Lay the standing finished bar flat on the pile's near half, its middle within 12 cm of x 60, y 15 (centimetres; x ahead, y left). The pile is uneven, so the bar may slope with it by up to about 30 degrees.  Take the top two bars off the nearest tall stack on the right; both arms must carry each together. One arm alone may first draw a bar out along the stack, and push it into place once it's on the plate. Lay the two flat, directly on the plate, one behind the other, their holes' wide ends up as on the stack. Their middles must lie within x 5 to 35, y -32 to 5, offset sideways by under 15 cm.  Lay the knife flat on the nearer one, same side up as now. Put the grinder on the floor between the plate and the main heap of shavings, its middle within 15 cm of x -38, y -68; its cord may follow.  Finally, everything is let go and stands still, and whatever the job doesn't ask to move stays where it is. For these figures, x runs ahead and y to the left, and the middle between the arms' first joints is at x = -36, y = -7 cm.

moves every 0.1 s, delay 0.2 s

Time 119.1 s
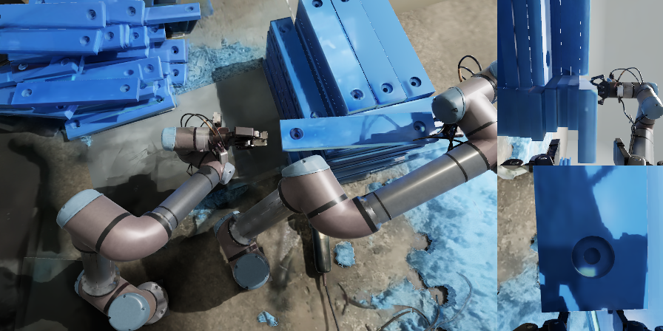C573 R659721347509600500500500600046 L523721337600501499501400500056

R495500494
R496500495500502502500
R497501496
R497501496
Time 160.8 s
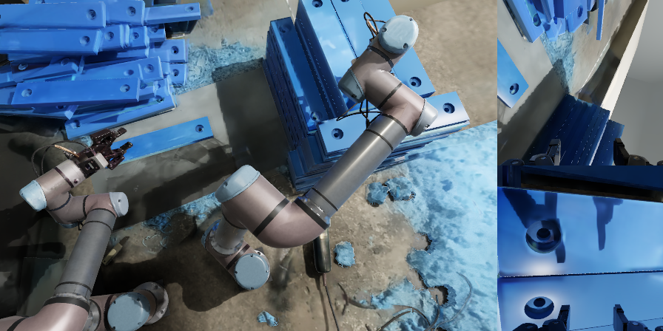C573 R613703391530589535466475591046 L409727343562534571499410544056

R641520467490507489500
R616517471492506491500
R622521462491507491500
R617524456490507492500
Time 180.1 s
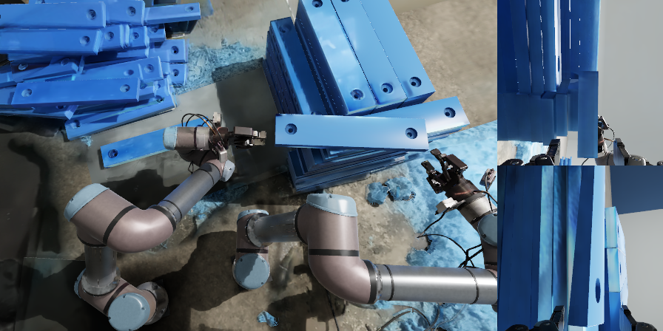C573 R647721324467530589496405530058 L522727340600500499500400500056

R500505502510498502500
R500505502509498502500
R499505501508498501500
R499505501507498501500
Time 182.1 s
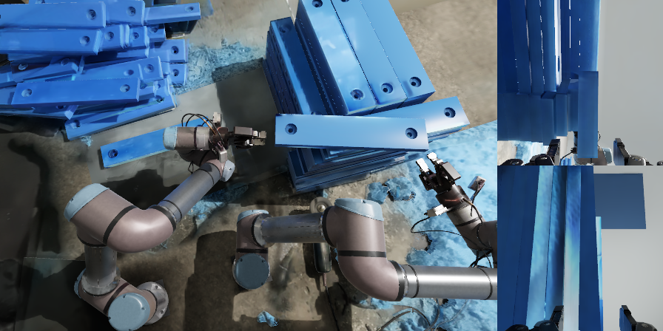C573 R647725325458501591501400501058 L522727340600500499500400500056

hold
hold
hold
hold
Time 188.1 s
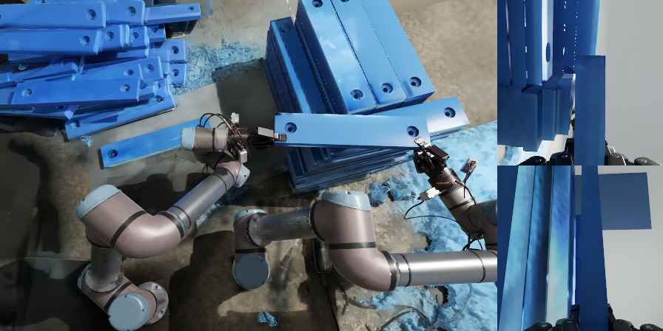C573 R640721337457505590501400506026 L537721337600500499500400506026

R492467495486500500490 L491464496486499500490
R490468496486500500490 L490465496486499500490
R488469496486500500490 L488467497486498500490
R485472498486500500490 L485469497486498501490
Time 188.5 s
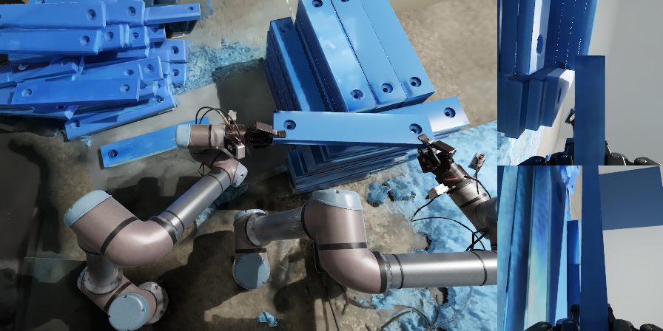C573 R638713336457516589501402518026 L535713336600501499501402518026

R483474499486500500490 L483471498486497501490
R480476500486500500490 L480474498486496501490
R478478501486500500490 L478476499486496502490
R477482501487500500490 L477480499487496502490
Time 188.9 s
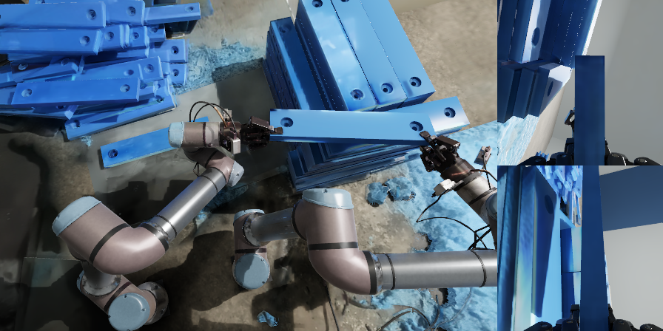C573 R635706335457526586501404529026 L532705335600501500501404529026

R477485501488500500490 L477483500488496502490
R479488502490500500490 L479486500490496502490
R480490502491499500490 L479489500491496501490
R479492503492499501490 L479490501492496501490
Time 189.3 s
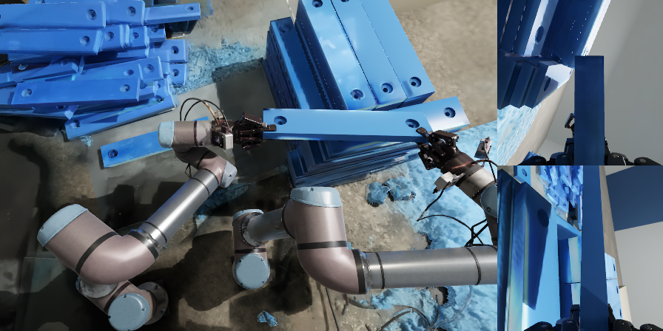C573 R629701335457535583501408540026 L526700335600503504502408539026

R479493503492499501490 L478491501492495502490
R478494503492499501490 L478492501492495502490
R479495503492499500490 L479493501492495502490
R479496504493499500490 L479494501493495502490
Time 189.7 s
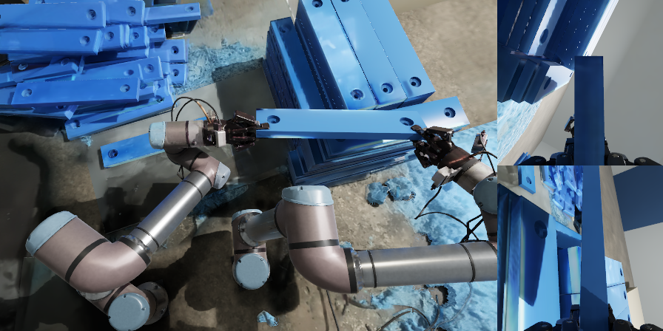C573 R624699336456541580501411546026 L521697335600505507501411546026

R479497504494499500490 L479496501494495502490
R478497505495499500490 L478496501495495502490
R477498505495499500490 L477497501495495502490
R477498505495499500490 L477497502495494503490
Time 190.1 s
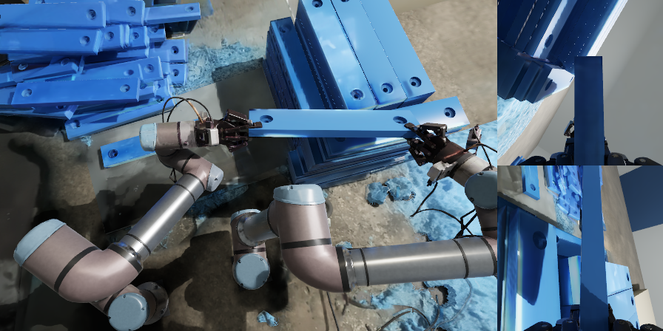C573 R619697337455546577500414551026 L516696335599507510501414551026

R476498505495499500490 L476497502495494503490
R476498506496499500490 L476497502495494503490
R477498506496499500490 L477498501496494503490
R477499506496499500490 L477498501496494503490
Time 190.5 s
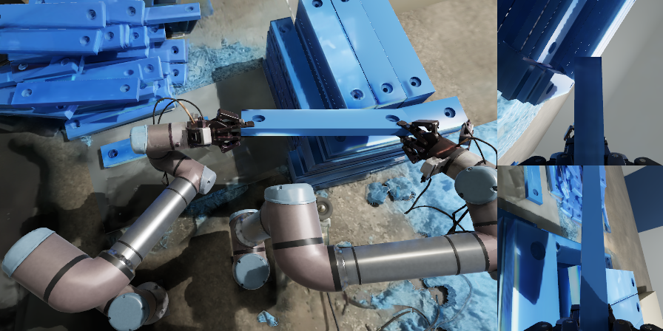C573 R613696338455549575500416555026 L510695336598510515500416554026

R477500506497498500490 L477499501497494503490
R477501506497498500490 L477500501497494503490
R477501506 L477500502498494503490
R477501506 L477501502498494503490
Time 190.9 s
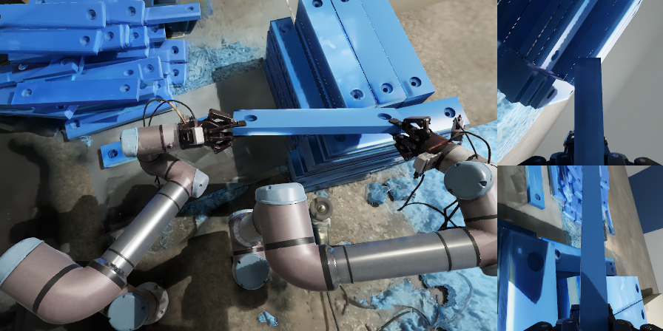C573 R608696339454551572499418557026 L504694336597513519499418557026

R476501507498498500490 L476500502498494503490
R476501507 L476501502498494503490
R476501507498498500490 L477500502498494503490
R477502507 L477501502498494503490
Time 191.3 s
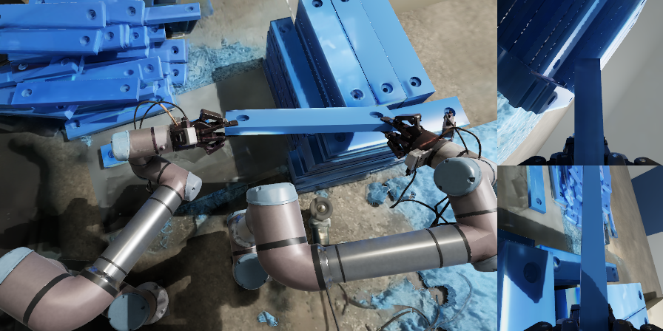C573 R602696341453552571498419559026 L499694336596515524499419558026

R477502507498498500490 L477501502498494503490
R477502507 L477502501498494503490
R476502507 L477502501498494503490
R476502507498498500490 L477502502499494503490
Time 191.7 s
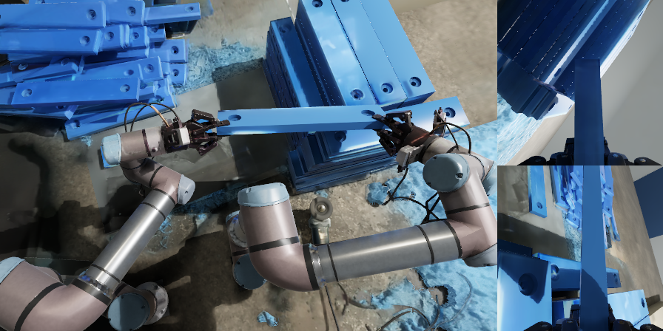C573 R596696343452553569497420560026 L493694336594518528498420560026

R476502507 L477502502499494504490
R476502507 L477502502499494504490
R477503507 L477502502499494504490
R477503507499498500490 L477502501499494503490
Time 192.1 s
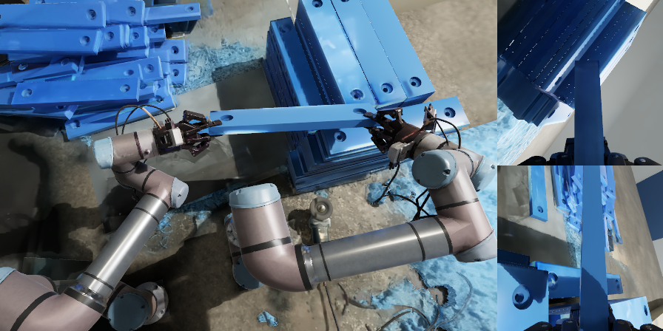C573 R590696344451554568496421561026 L487695337592521532497421561026

R477503507 L477502501499494503490
R477503508 L477502501499493503490
R476503508500498500490 L477503502499493503490
R476503508 L477503502499493504490
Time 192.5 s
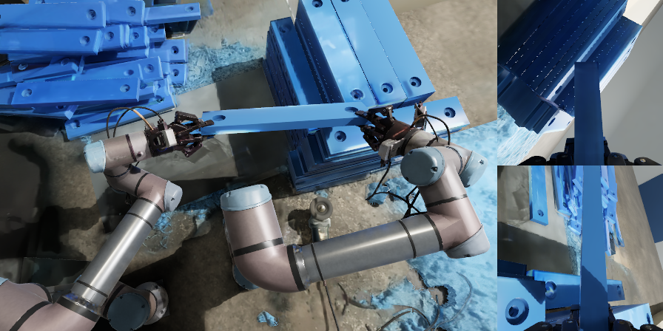C573 R585696346450555567495421561026 L482695337590524537496421561026

R476503508 L477503502500494504490
R476503508500498501490 L477503502500494504490
R477503507 L478503502500494504490
R477503507 L478503501500494503490
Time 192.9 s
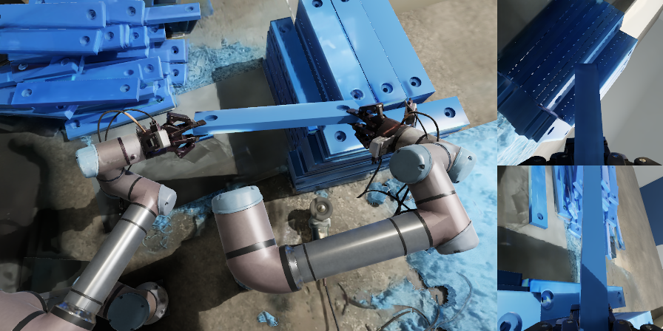C573 R579697347449555566494421561026 L476695337587527542495421561026

R477504507500498500490 L478504501499494503490
R477504507 L477504501499494503490
R476505507 L477505501499494503490
R476505507500498500490 L477505501499494504490
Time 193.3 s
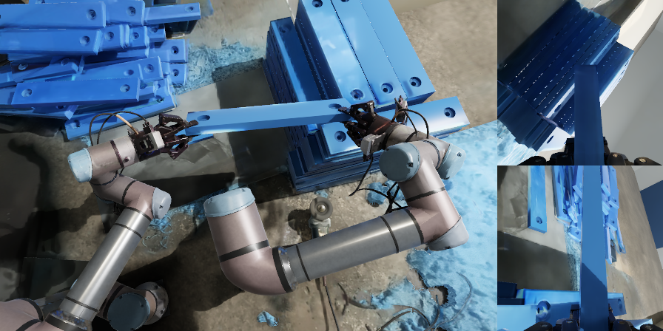C573 R573697349448555565494421561026 L470696337584529546494421561026

R476505507 L477505501500494504490
R476505507 L477505501500494504490
R477505507500498501490 L478505501500494504490
R477506507 L478506501500494503490
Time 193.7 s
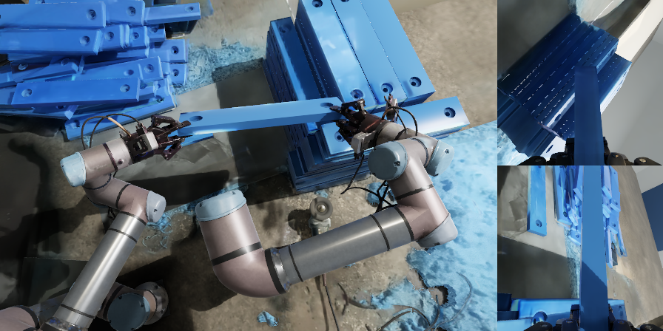C573 R568698351447555565493421561026 L465697337581532550493421561026

R477507506 L478507501499494503490
R477508506500498500490 L478508501499494503490
R477508506 L478508500499494503490
R477508506 L478508500499494503490
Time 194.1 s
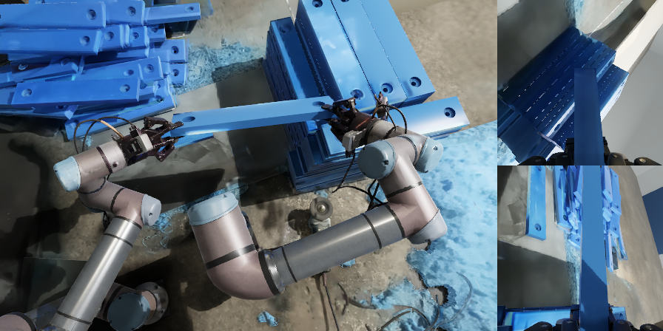C573 R562699352446555564492421561026 L459698337577534554492421561026

R477508506500498500490 L478508500500494503490
R477508505 L478508500500494503490
R477508505 L478508500500495503490
R477509505500498500490 L478509500500495503490
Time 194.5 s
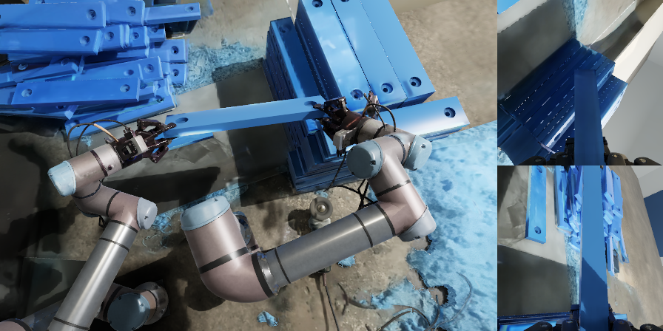C573 R557701353445555563491421561026 L454700337573536558491421561026

R477510504 L478510500499495503490
R477511504 L479510499499495503490
R478512504 L479511499499495503490
R478512504500498501490 L479511499499495503490
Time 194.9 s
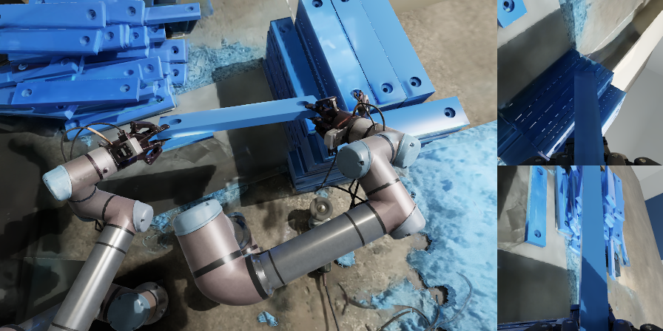C573 R551703354445555562490421561026 L448702337570538561490421561026

R478512504 L479511499500495503490
R477512504 L479511499500495503490
R478512504 L479511499500495503490
R478512503 L479512499500495503490
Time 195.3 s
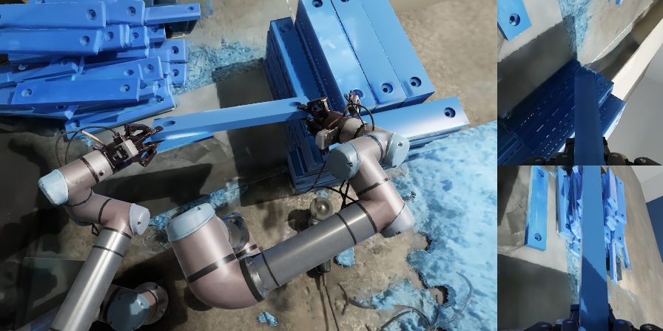C573 R546705355444555562489421561026 L443704337566540563490421561026

R478513503500499500490 L480513499499495503490
R478513502 L480513498499496503490
R478514502 L480514498499496502490
R478514502500498500490 L480514498499496502490
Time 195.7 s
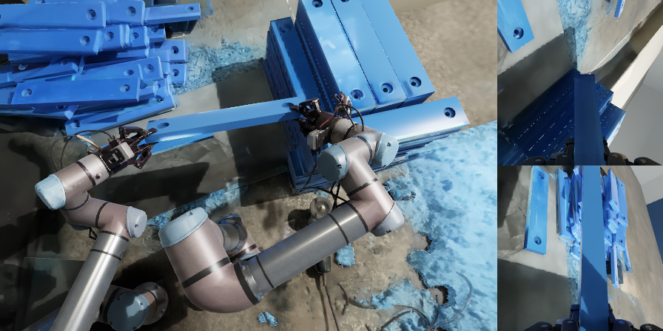C573 R540708356443555561489421561026 L438707336562542566489421561026

R479514502 L480514498500496502490
R479514502 L480514498500496502490
R479514502 L481513498500496503490
R479514502 L481513498500496503490
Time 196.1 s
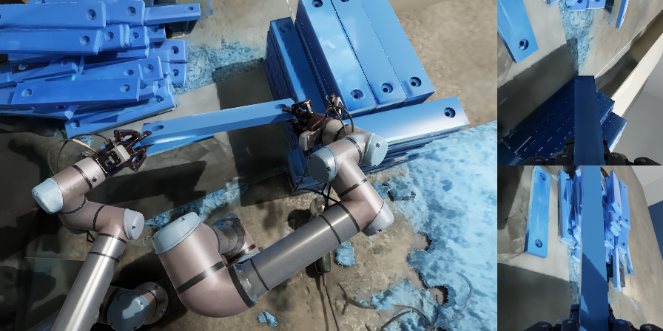C573 R535711356443555560488421561026 L433710336559544568488421561026

R479515502500499500490 L481514498500496503490
R479515501 L481515498500496502490
R480516501500498501490 L481515497500496502490
R480516501 L481515497500496502490
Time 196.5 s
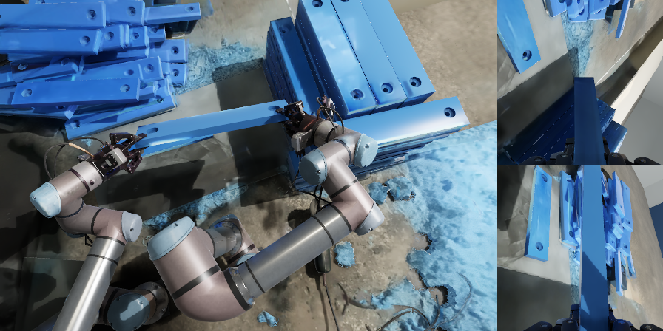C573 R530714357442555560487421560026 L428713335556545570488421560026

R480516501 L482515497499496502490
R480516501 L481515498499496502490
R480516501 L482515498499496502490
R480516501 L482516498500496502490
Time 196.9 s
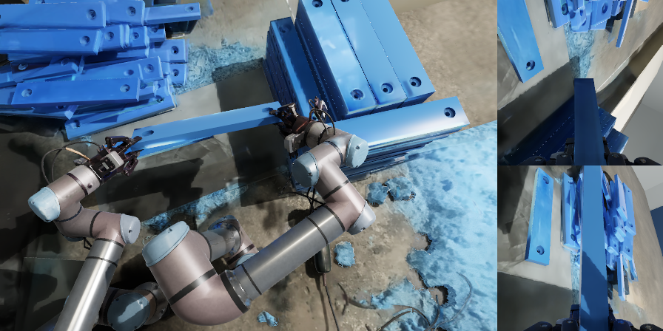C573 R526718357441555559487421560026 L423717334553546571487421560026

R480517500500499500490 L482516497500497502490
R480517500 L482516497500497502490
R481517500 L483516497500497502490
R481518500 L483516497500497502490
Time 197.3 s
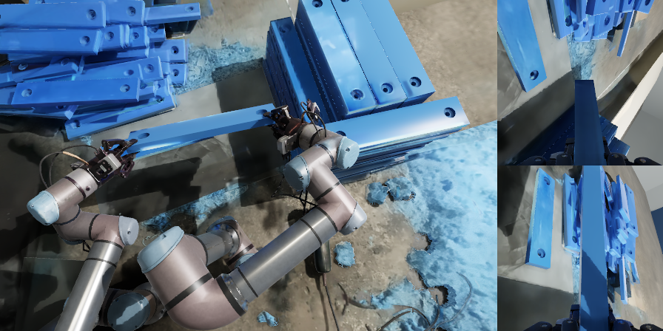C573 R521722357441555559487421560026 L419721333549547573487421560026

R481518500500499500490 L483517497500497502490
R481518499 L483517497500497502490
R481518499 L483517497499497502490
R481518499500499501490 L483517497499497502490
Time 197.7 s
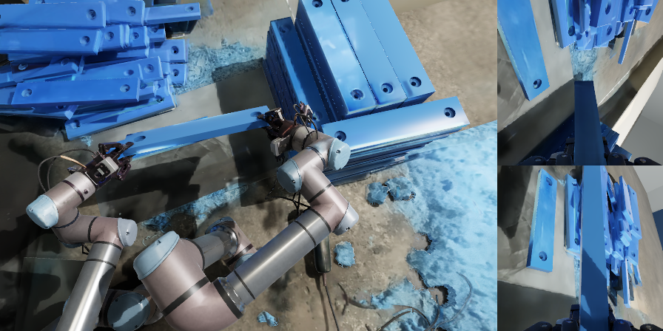C573 R517726357441555558486421560026 L414725332547548574486421560026

R481518499 L483518497499497502490
R482518499 L484519497499497502490
R482518499500499500490 L484519497500497501490
R482518499 L484519497500497501490
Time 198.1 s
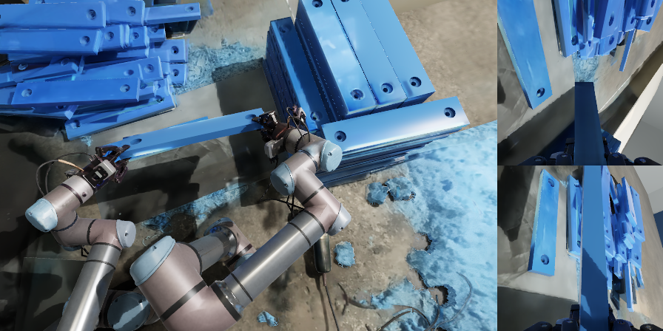C573 R512730356440555558486421560026 L410728331544549575486421560026

R482519499 L484519497500497501490
R482519499500499500490 L484519496500497502490
R482519498 L484519496499497502490
R482519498 L484519496499497502490
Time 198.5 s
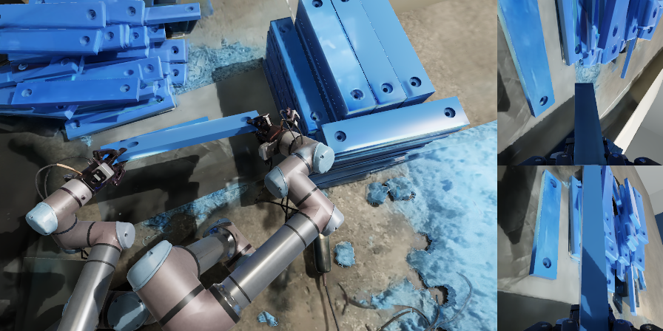C573 R508734356440555558485421560026 L406733330541550576485421560026

R482519498500499501490 L484519497
R482519498 L484519497
R482519498 L485519497500498501490
R482519498 L485520497500498501490
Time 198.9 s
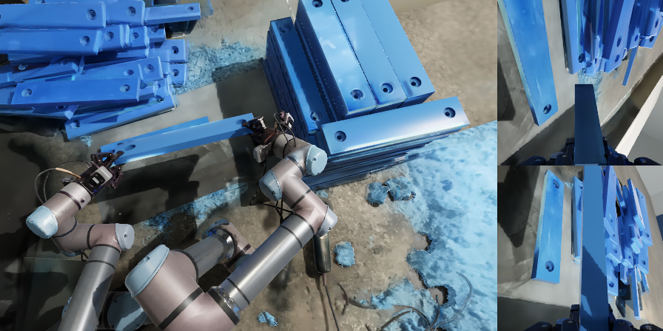C573 R504738356439555557485421560026 L402737329539551577485421560026

R482519498500499500490 L485520496500497502490
R482519498 L485520496499497502490
R483519498 L485519496499497502490
R483519498 L485519497
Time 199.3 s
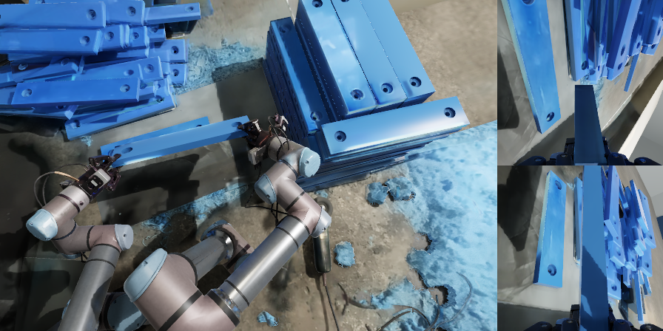C573 R500743355439555557484421560026 L398741328537551578484421559026

R483520498499499501490 L485519497
R483520498 L485520497500498501490
R483520498 L485520497
R483521498 L485520496500498501490
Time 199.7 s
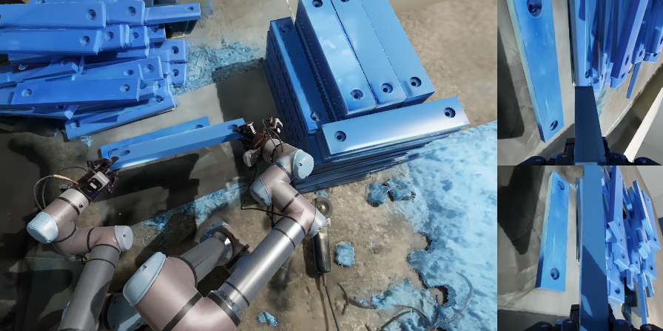C573 R496747355439555556484421560026 L394746327534552578484421560026

R483521498500499500490 L485520496500498501490
R483521498 L485520496499497502490
R483520498 L485520496499497502490
R483520498 L485520497499497502490
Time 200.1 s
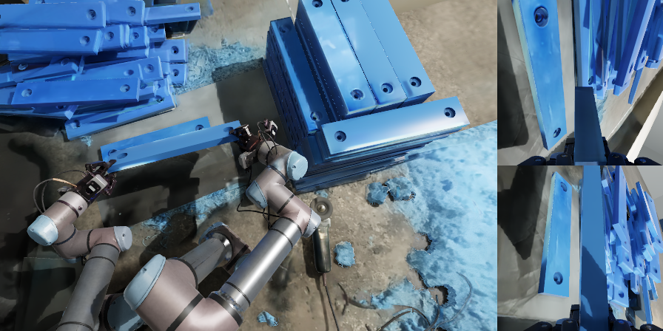C573 R492751354438555556484422560026 L390750326532552579484421559026

R483520498 L486520497
R483520498 L486520497
R483521498500499501490 L486520497500498501490
R483521498 L486520496
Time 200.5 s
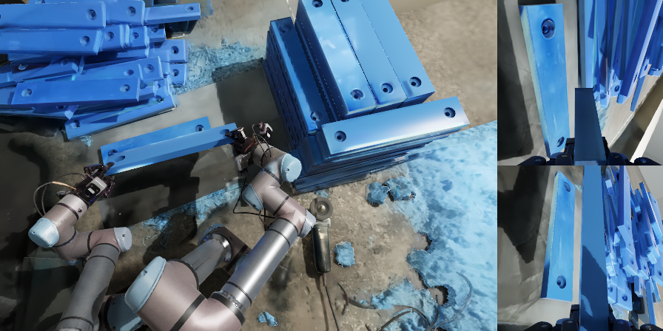C573 R488756354438555556483421559026 L386755325529553579483421559026

R483521497 L486521496500498501490
R483521497 L486520496499498501490
R483520497 L486520497499498501490
R484520498499499500490 L486521497499498501490
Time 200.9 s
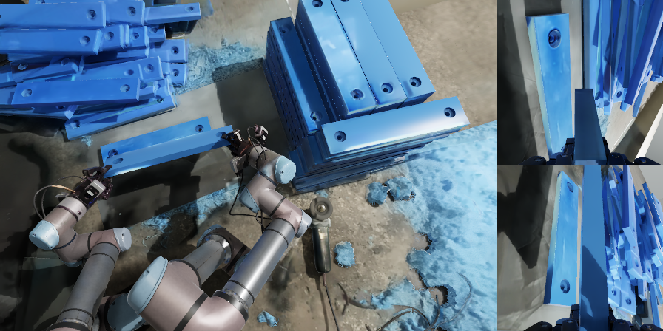C573 R484761353438555555483421559026 L383760324528554580483421559026

R484521498 L487521497499498501490
R484521498 L487522497
R485522497 L487521497500498501490
R485522497 L487521497
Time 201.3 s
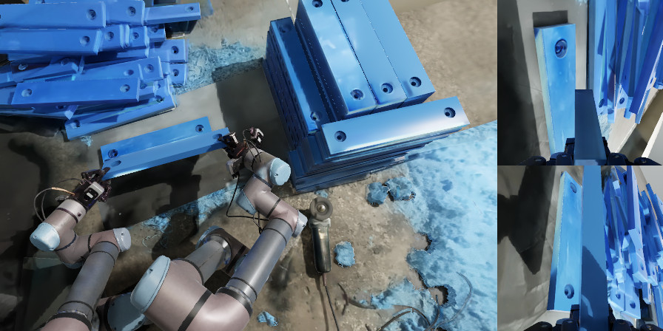C573 R481765353437555555483421559026 L379764323526555580483421559026

R485522497500499501490 L487521497500498501490
R485522497 L487521497
R485522497 L488521497500498502490
R485522497 L488522497
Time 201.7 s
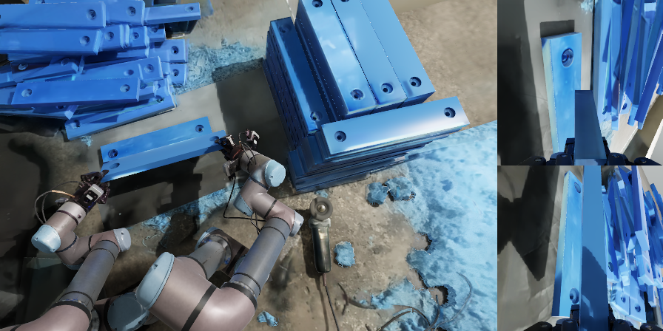C573 R477770353437556555482422559026 L376769322524555580482421559026

R486522498 L489522497
R487523497 L489523497499498501490
R487523497 L490524497
R488524497 L490524497
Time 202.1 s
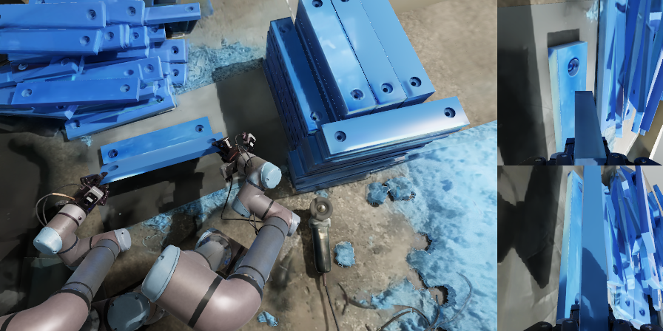C573 R474775352437555554482421559026 L373774321522555581482421559026

R488524497 L490524497
R488524497 L491524498500499501490
R488523497500499500490 L491523498
R489523497 L492524498
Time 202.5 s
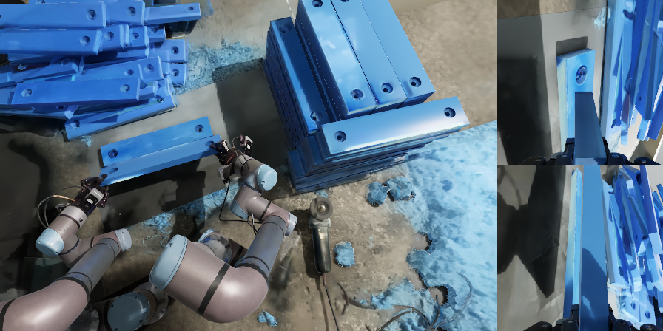C573 R472780352437555554482421559026 L370779321520556581482421559026

R491524497 L493524498
R492523497 L495523498
R493523498 L496522499
R494521498 L496521499
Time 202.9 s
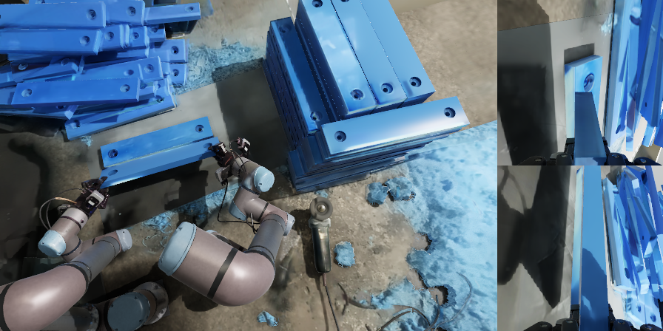C573 R469786351436555554482421559026 L368785320519556581482421559026

R494519498 L497519499
R495518498 L497518499
R495516498 L498516499
R496515498 L498515499
